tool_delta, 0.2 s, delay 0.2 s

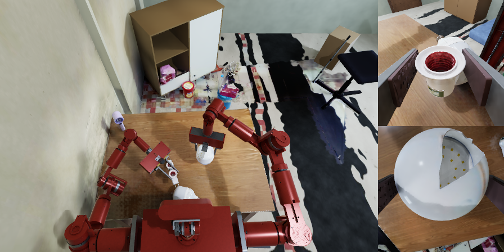R 74 1027 512, 1 100 0, -97 1 26, 91. L -98 1112 416, 71 42 -56, -62 1 -79, 44. Camera 1263, -1 84 54, 100 1 0

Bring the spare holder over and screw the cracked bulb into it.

R502502500500500499478 L485401552536503484476
